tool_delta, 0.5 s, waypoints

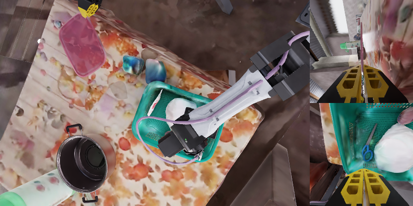R -163 816 -140, -5 100 -4, -97 -4 24, 0. L -603 824 213, -44 7 -90, 4 100 5, 2. Camera 696, -37 92 -11, 93 38 0

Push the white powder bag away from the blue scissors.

R498498536501499500500 L500500500500500500498
